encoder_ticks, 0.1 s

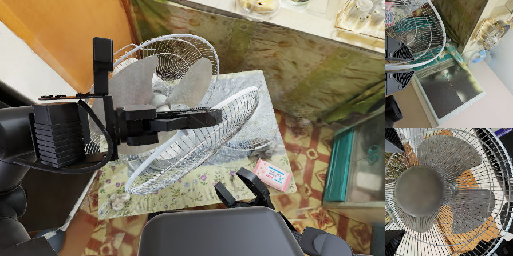R joints 4 -79 76 -150 43 25 -46, 234 -61 331, 74 66 12, 20 -39 90, 108. L joints -40 50 -16 -141 161 35 50, 301 -15 544, 25 -92 -29, -49 -38 78, 17. Camera 143 21 898, 35 1 -94, 2 -100 0
2092,1150,2911,343,2534,2338,1525,108,1594,2621,1867,440,3883,2449,2620,17

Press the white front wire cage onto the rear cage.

2091,1154,2910,343,2535,2339,1525,108,1593,2620,1868,442,3887,2448,2618,0
